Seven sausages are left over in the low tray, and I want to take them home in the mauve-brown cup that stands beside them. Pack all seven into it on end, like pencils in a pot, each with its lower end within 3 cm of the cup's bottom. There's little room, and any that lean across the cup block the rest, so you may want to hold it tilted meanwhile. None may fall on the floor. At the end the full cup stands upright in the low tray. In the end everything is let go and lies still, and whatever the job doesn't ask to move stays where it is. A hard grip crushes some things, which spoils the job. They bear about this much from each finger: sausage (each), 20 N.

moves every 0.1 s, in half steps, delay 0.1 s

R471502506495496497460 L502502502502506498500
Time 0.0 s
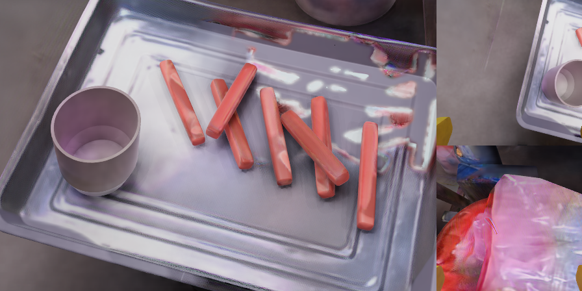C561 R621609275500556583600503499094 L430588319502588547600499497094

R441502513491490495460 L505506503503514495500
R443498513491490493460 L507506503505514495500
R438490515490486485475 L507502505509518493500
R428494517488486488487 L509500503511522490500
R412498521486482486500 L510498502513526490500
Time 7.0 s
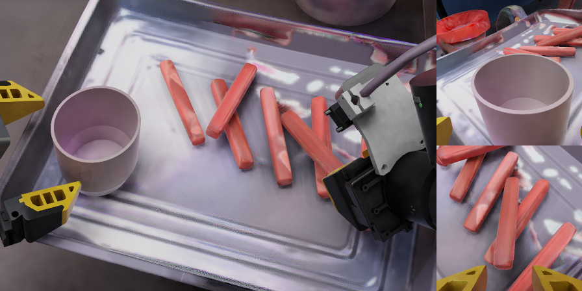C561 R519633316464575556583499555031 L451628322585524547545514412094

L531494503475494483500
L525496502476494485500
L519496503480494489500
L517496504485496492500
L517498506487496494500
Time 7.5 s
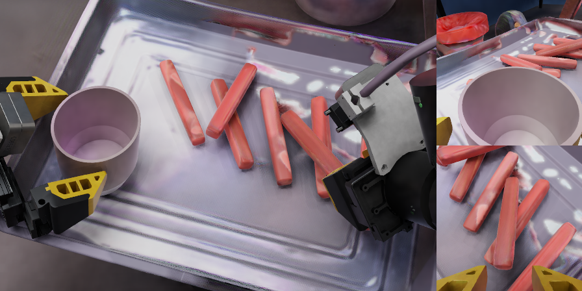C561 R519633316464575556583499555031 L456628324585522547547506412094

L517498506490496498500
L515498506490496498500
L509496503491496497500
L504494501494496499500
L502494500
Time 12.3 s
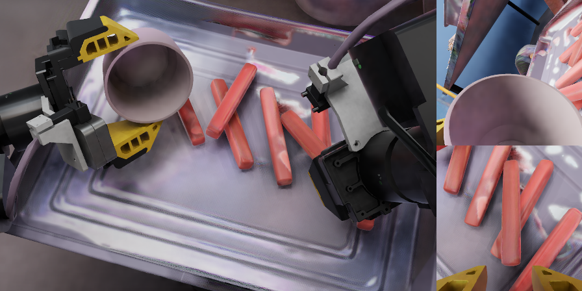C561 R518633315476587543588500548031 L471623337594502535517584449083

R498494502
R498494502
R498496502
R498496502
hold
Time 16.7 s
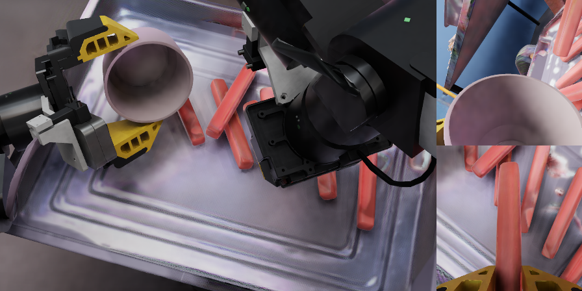C561 R501622314479595524593512534016 L471623337594502535517584449083

R430428494481520519500
R430430492481520519500
R428432491481520519500
R426434489481520521500
R437454495485516518500
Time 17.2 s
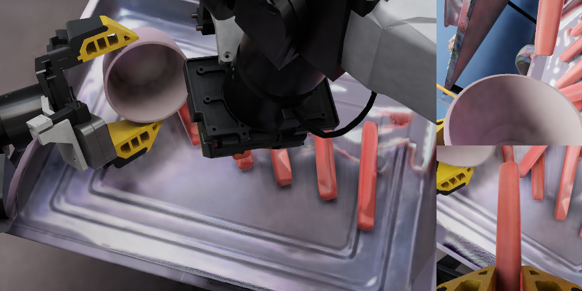C561 R488610312475596513596522519016 L471623337594502535517584449083

R449470500490512516500
R464482499492508511500
R469484499495504509500
R472484500495502509500
R472482502497502509500
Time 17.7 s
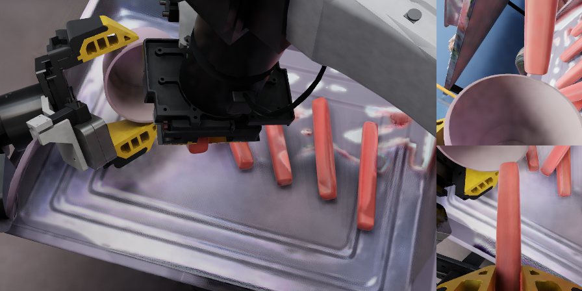C561 R483610312473596510596526514016 L471623337594502535517584449083

R472484502497502507500
R476482500499500506500
R482482499499500506500
R488480498499500508500
R488480500501498508500
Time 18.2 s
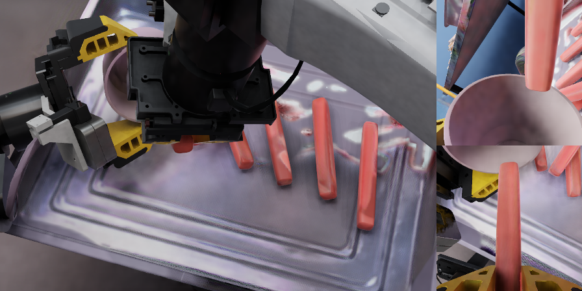C561 R480611312473596508596526512016 L471623337594502535517584449083

R490480500501498506500
R490480500501498506500
R492486499
R494492499
R496498499
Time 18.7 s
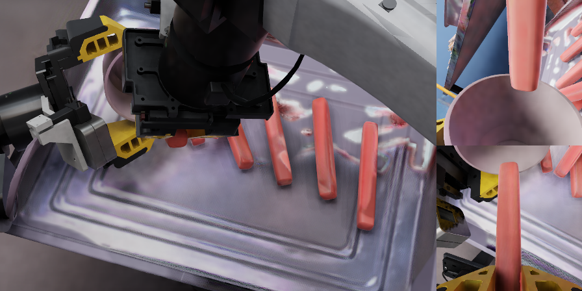C561 R479609312470595509595529512016 L471623337594502535517584449083

hold
hold
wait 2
R493518523
R486536543
R484548555
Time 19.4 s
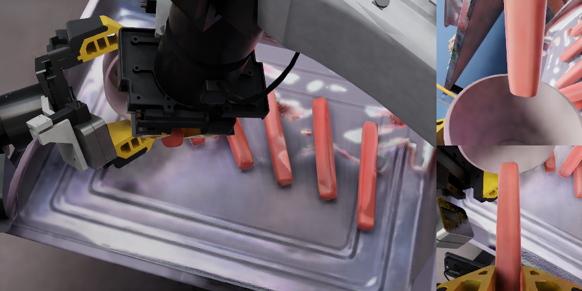C561 R477610314470595508595529513016 L471623337594502535517584449083

R490536544502498502500
R496524543
R498516539
R497524537
R497524535
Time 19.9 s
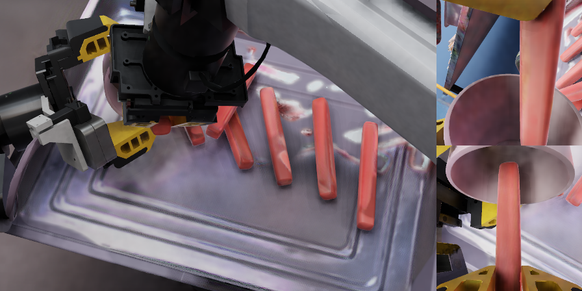C561 R474618321470595507595529513016 L471623337594502535517584449083

R499516531
R498510529
R500506528
R500508528
R500510528
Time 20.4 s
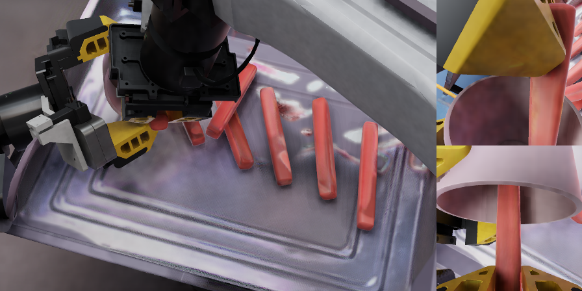C561 R473621324470595507595529513016 L471623337594502535517584449083

R500508526
R501504520
R503500518
R504498516
R504498516
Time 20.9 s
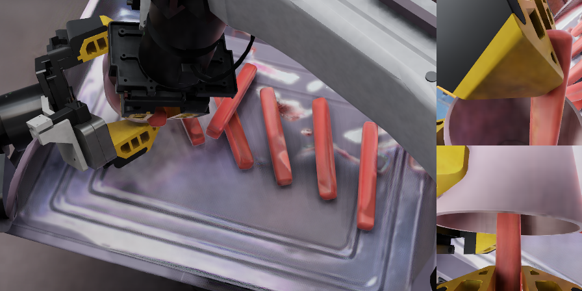C561 R473622325470595507595529514016 L471623337594502535517584449083

R504500516503500504514
R504500516503500504514
R505502509500500502508
R505502503
hold
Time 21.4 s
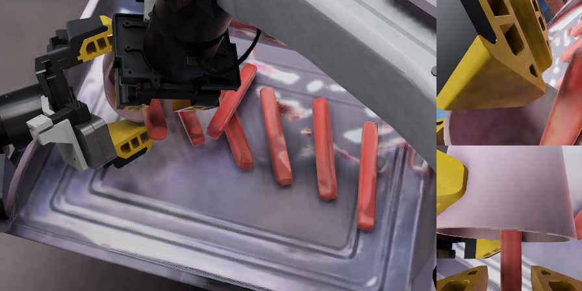C561 R473622327468595508594530514029 L471623337594502535517584449083

hold
hold
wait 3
R514480496503504495500 L495496505
R529456492505508495500 L489494508500498500490
R545450491513520490500 L476482516500494500490
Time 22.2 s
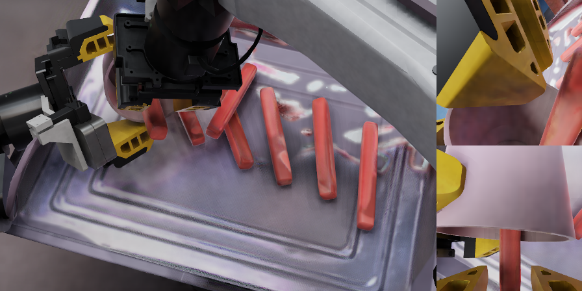C561 R474621326470595506595529513029 L471623337594502535517584449083

R556446496523530489500 L463474522498490500490
R560456495530538483500 L454464527502488500490
R558474495531542479500 L453452525508490501490
R546504499528544473500 L457450521509490503490
R536522501526544472500 L460452514506492501490
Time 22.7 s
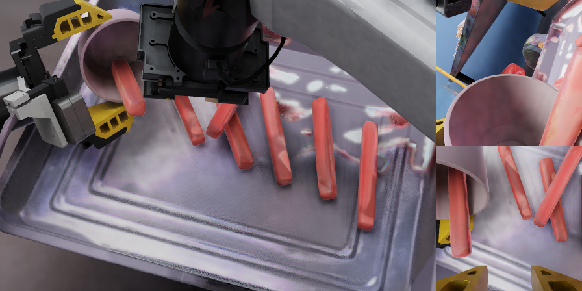C561 R482617327481595524598520499029 L463621343591503542522581446083

R529528506528546472500 L465454509510492502490
R528528510530546473500 L469458509510494502490
R522528513530548473500 L472468504506494501490
R522536515528548473500 L474472504506496501490
R518542513525540476500 L482476501506498501490
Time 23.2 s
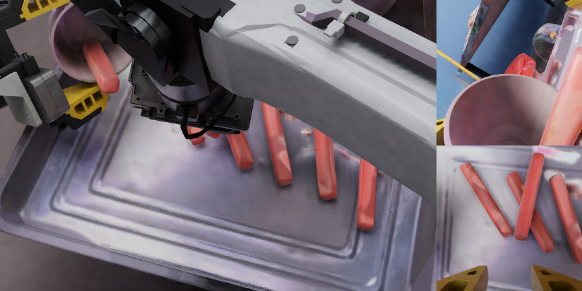C561 R484624328503592539597507477029 L457617346588502547525583450083

R518538511519532481500 L488476498
R517530508516524485500 L491480495
R515524504514518488500 L491482495504500501490
R512524500512514488500 L491482497
R512524496510512488500 L491482497
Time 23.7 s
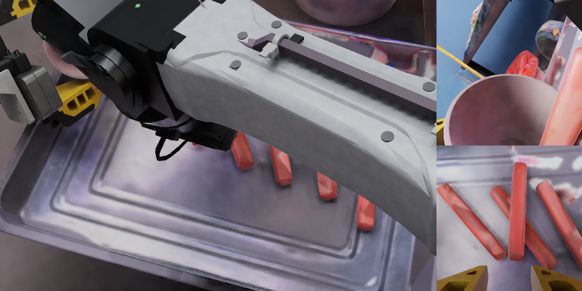C561 R485630331514588545593503465029 L456617346588502548525583450083

R510524497508510489500 L491480497
R510524497508510489500 L491480495
R510520497507508491500 L491482495
R509514495507506491500 L493482495
R509508495505504491500 L495482495
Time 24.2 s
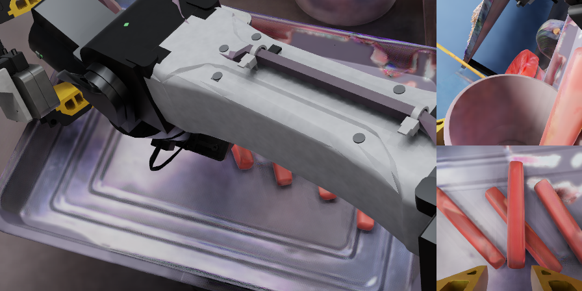C561 R485633331518587546592502461029 L456617347587502549526583450083

R509506495505504491500 L495482495
R509506493505502491500 L495482495
R509506493505502493500 L497482496
R507506495503502493500 L499486496
R504500497 L500492498
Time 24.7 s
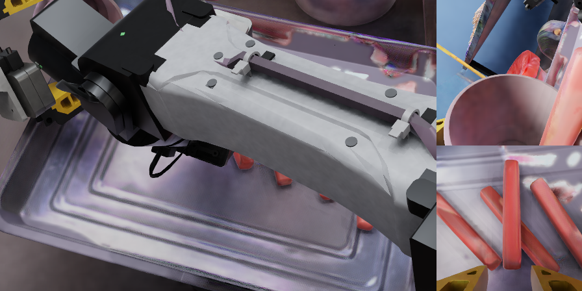C561 R486634330521586547592500460029 L455615346588502548525584451083

R502496502
hold
hold
hold
R503512506
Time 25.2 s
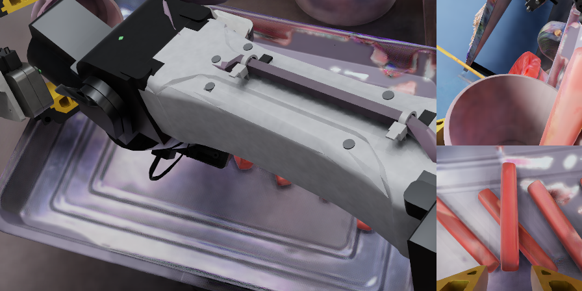C561 R486634331521585549591500459029 L455614346588502548525584452083

R506522511
R508530515
R512532514500498498500
R512528514
R516524514
R514522514
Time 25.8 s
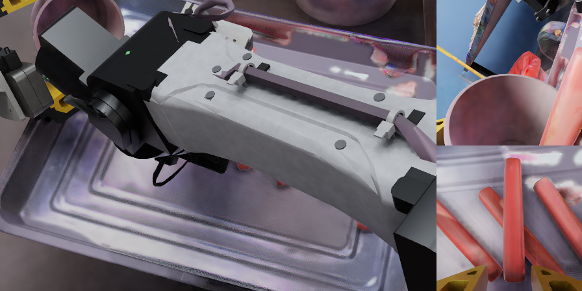C561 R486638332520584550592502460029 L455614346588502548525584452083

R514522514
R512524514
R512518512
R509514509
R509510507
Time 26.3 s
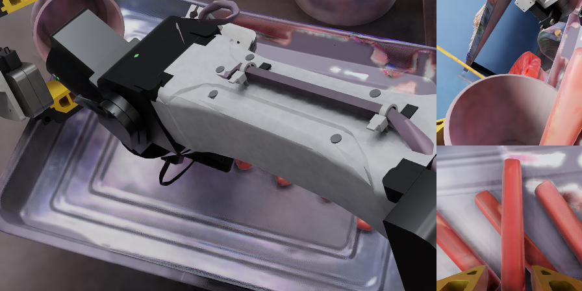C561 R487640333520584550592501460029 L455614346588502548525584452083

R507508507
R507508507497500496495
R509508507498500498495
R507506507500500498494
R503502504500500500494
R500500500500500500494
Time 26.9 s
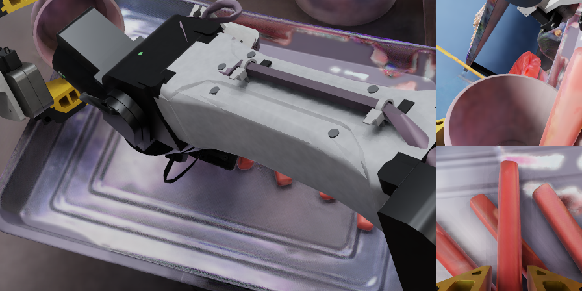C561 R488641334521584549592500460021 L455614346588502548525584452083

R500500500500500500494
R500500500500500500494
R500500500500500500495
hold
hold
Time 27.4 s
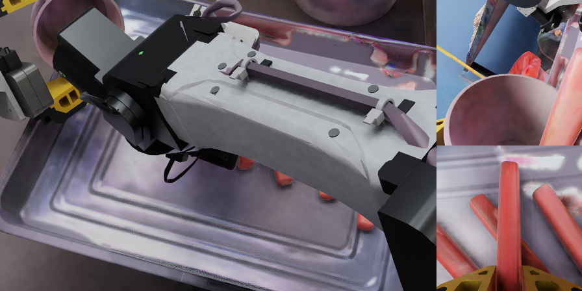C561 R488642334521584549592500460016 L455614346588502548525584452083

R500480498498498500507 L502500500
R499460496
R496434488495490507500 L507500495
R486410488494484517500 L515500492
R479398483493476523500 L521502489
R477386479494472529500 L524508486498504498490
R474388476493470531500 L528518482496506499490
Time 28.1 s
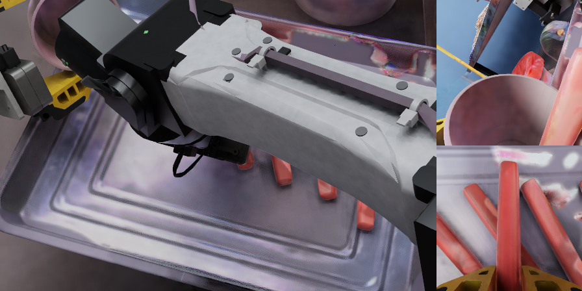C561 R489632330515589542596498471016 L456612346588501548524586455083

R476396473490470530500 L529524477493506497490
R478402473488468530500 L526530472491506497490
R478402473486468530500 L522532470491506497490
R477400471486466530500 L520534469491506497490
R473398472489466532500 L519534467494508499490
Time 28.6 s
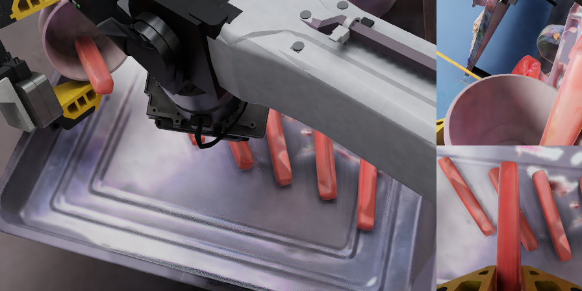C561 R488621325499595532599506487016 L458615343588501547523586454083

R471402468489466532500 L522534468494508499490
R468404464489466532500 L524532470494510499490
R466410461489466532500 L526528474496510499490
R461416457489466532500 L531528475496510499490
R459428454487466532500 L532530481491510497490
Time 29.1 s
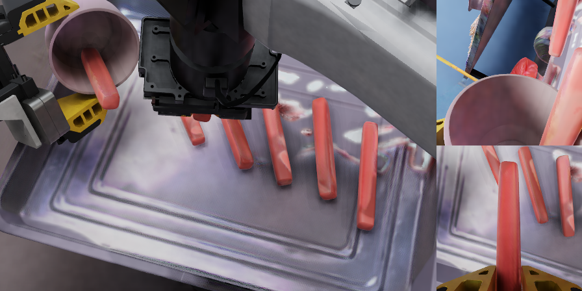C561 R484610319483597519599517504016 L460616340589500545521587456083

R457438456488470530500 L532532483490510498490
R462450463490474526500 L526530488490508498490
R463462471491480522500 L523530489488506498490
R462474477492484517500 L519530491488504498490
R463482481494488515500 L517530491490504498490
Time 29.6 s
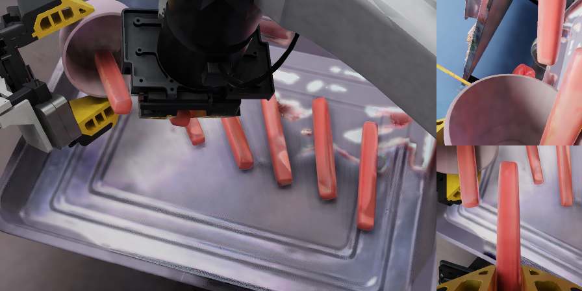C561 R480606316473595512596526513016 L463616340591501542520587454083

R467486485494490513500 L517526491491504497490
R465484485496488513500 L515528492491504497490
R463482483496488513500 L515530492490504498490
R461482484496488513500 L515532494485504496490
R467480483498490512500 L515532494485504496490
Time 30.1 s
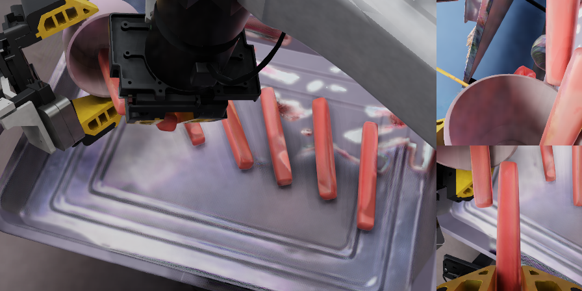C561 R476608315471595508595528515016 L464615339591500541519588457083

R473478484498492512500 L513532494485502496490
R478476485500494512500 L511532494485502496490
R480476487500494510500 L511532494485502496490
R480476487500494510500 L511532494485502496490
R480476487500494510500 L509528495488502498490
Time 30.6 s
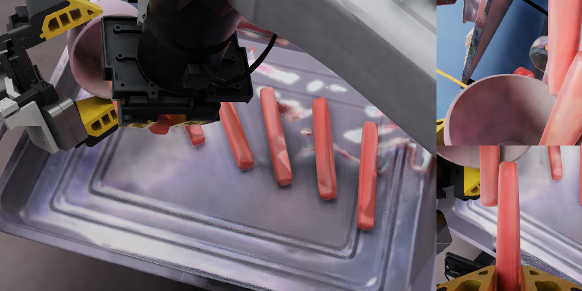C561 R475607314469595507594530516016 L465618339592501540520586453083

R484482488499494508500 L505518495494500499490
R491488491499496506500 L502508498
R497494496 L500506498
R500494498
R500496500
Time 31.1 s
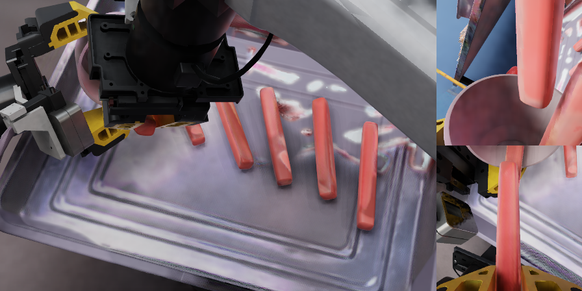C561 R473606313466594505593533518016 L465619339591501540520585451083

R502496500
R502496500
R502496500
R502496500
R502496500
hold
R502496502
hold
R491512524
R481526545503502504500
R475538560
R481548549
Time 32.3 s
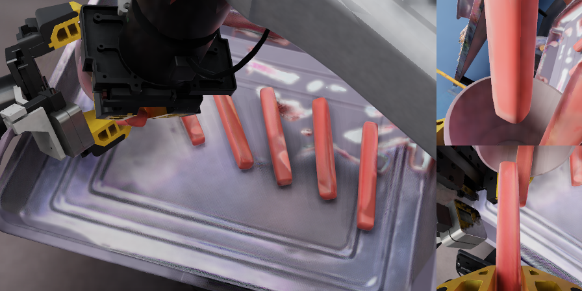C561 R470606318463593508592535520016 L465619339591501540520585451083

R487550546495502497500
R484540543
R484534543
R488536538496502501500
R491536534
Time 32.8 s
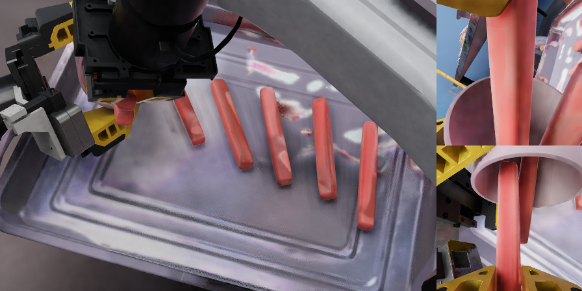C561 R467611324463592508592535520016 L465619339591501540520585451083

R492532529
R492530527
R492530527
R494532527
R494530527498502500500
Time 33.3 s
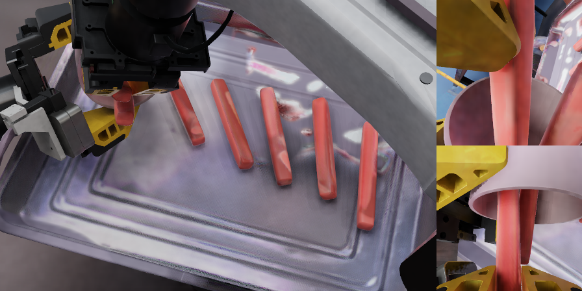C561 R466613327462592508591535519016 L465619339591501540520585451083

R495528523
R498526516
R502528512493502497500
R501528510493502497500
R502528512493502497515
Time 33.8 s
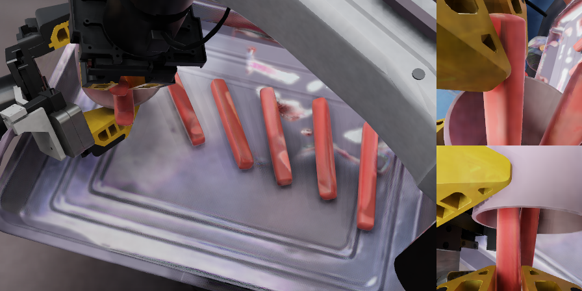C561 R465613328461592509591536520016 L465619339591501540520585451083

R501522510495502497515
R501514506498500498508
hold
hold
hold
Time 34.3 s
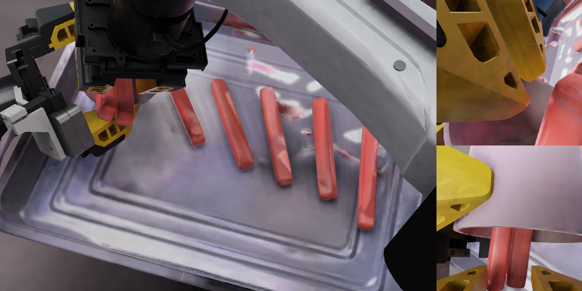C561 R465616329463592507592536519030 L465620339591501540520585451083

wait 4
R512484496502502500500
R523470492
R548470483509508495500
R567468472515512490500
R581478461522516487500
R587490461526520484500
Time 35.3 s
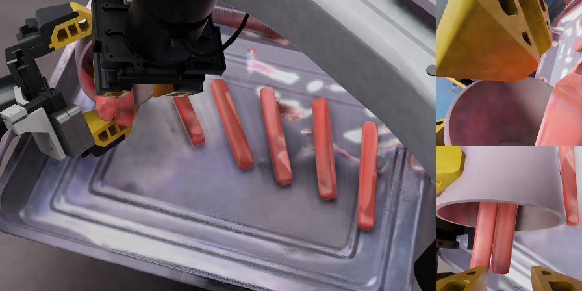C561 R472615327465593512593533517030 L465620339591501540520585451083

R593512460525522478500
R595524459525524476500
R593528458525524476500
R591526458525526476500
R591524460527526476500
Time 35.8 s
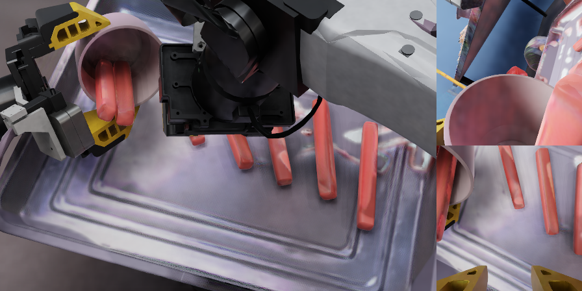C561 R488620320478593530597520510030 L465620339591501540520585451083

R593526462529526475500
R595528461529526475500
R595526461529526477500
R596526463529526477500
R596526463529528477500
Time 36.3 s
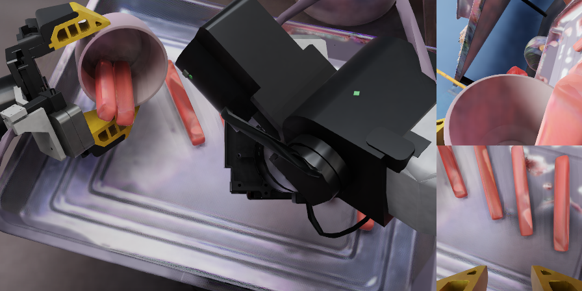C561 R506627311495588547600506499030 L465620339591501540520585451083

R590528466529526477500
R581526472527524480500
R569520477524522484500
R551510486518516487500
R541512490515514492500
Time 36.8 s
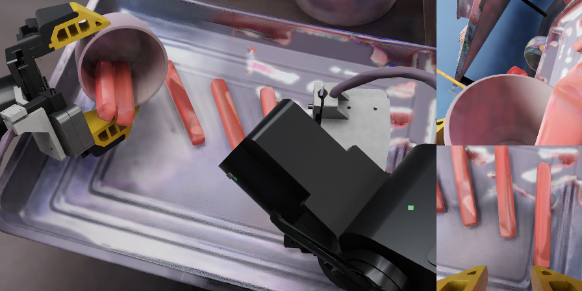C561 R516631306508583556599498490030 L465620339591501540520585451083

R533518491513510492500
R532524487511510492500
R530520487511508492500
R528516488511508492500
R526514488509506493500
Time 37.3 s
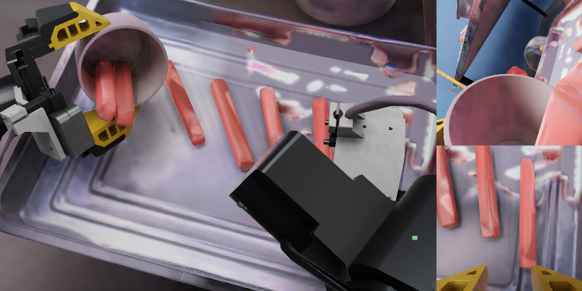C561 R519635305512580559599495486030 L465620339591501540520585451083

R527514490509506495500
R527516490509506495500
R525510490509506495500
R521506491507506495500
R517502493507504495500
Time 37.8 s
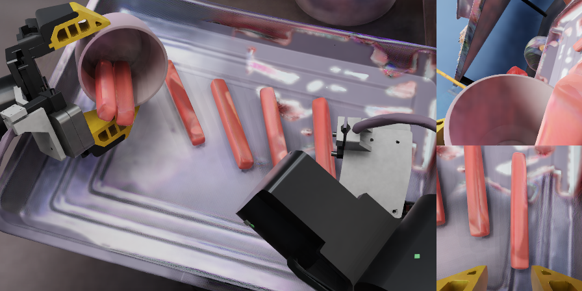C561 R521637305513579560599495485030 L465620339591501540520585451083

R517502493507504495500
R515502492505504495500
R515504492506504497500
R513502494506504497500
R510500497
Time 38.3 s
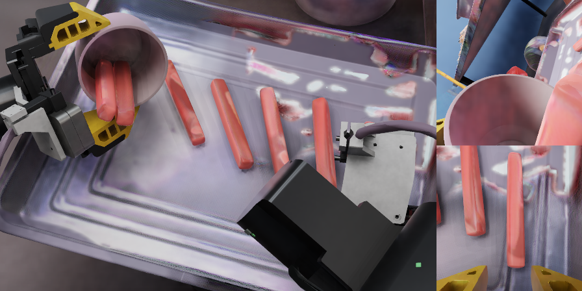C561 R522637304515578561598494484030 L465620339591501540520585451083

R506500499
hold
hold
hold
hold
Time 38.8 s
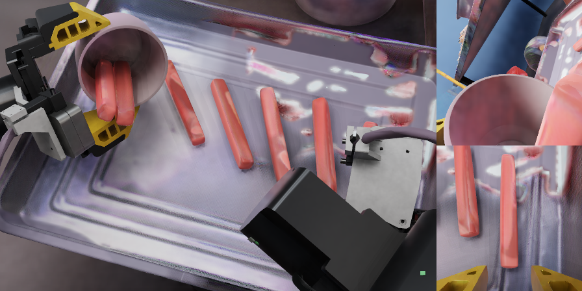C561 R523637304516577562598493483030 L465620339591501540520585451083

R501514510
R504524516
R507528519
R509530517493498495500
R506530513493496495500
R503528510493494495500
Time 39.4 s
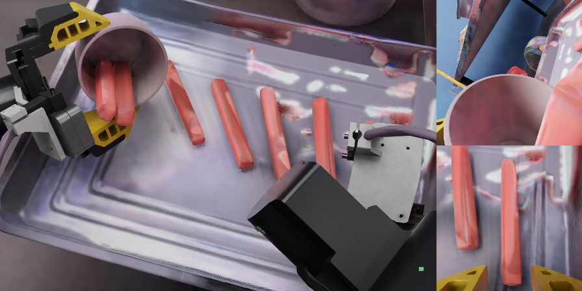C561 R523640308516575564598496481030 L465620339591501540520585451083

R505528507493496495500
R503526510493496495500
R503526510493496497500
R503522506491496497500
R502518502491496497500
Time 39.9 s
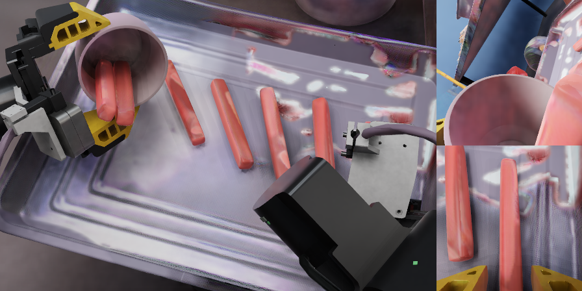C561 R524643309516575564598495482030 L465620339591501540520585451083

R500514500494496499500
R500512500494498499500
R500512500494498499500
R500512502494498499495
R498508502496498499495
